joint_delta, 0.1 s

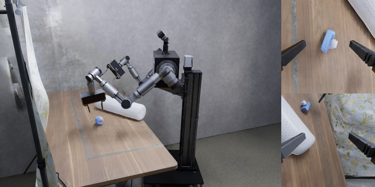R joints 135 -96 -81 -101 45 99 -93, 559 -84 250, 51 77 -38, 62 -2 79, 85. L joints -141 -78 105 -82 -54 117 38, 590 304 134, 1 -46 -89, -94 -30 15, 86. Torso joints 641. Base. Head 0 46. Camera 256 1909 841, 1 -94 -34, -100 -1 0

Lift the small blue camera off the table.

R497503494524533482442501 L489501508537493498536499 B500500500
